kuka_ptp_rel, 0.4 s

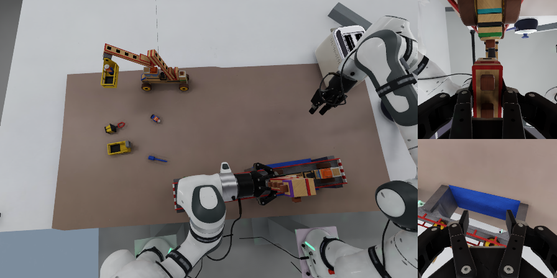R joints -8 38 10 -59 14 66 -1, 589 -322 199, -50 30 -81, 2 -93 -36, 56. L joints -64 -15 11 -140 -115 138 -46, 320 -110 277, 4 -99 -16, 100 3 3, 32. Camera 324 140 934, 23 -2 -97, -5 -100 1

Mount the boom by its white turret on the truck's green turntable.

R: GRIP(56.4)
L: PTP_REL {A1 0.02, A2 0.21, A3 0.09, A4 0.08, A5 0.46, A6 -0.27, A7 -0.04}
L: GRIP(0.0)
